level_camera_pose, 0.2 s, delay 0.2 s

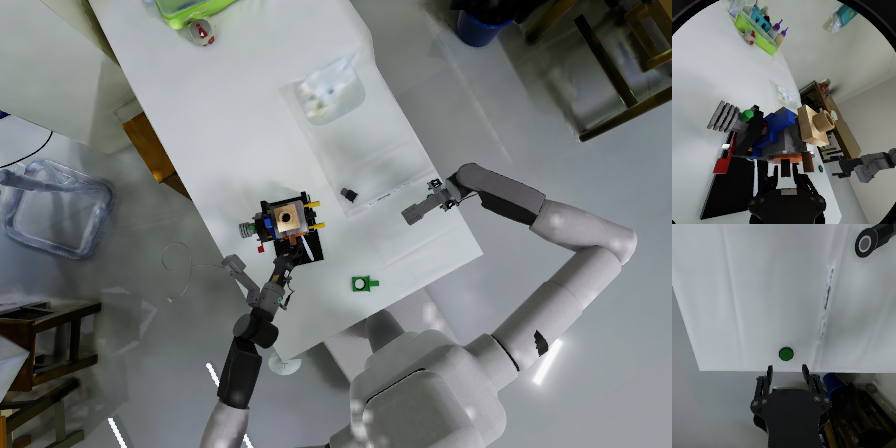R 286 1249 148, 0 100 -1, -51 0 86, 54. L -119 1168 10, 32 50 80, 70 -70 16, 26. Camera 1318, -1 100 5, 100 1 0
R572812287500600499449500586054 L470792253532550580570430516026

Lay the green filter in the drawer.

R571821287500600500448500585054 L471791241532551580571431515027
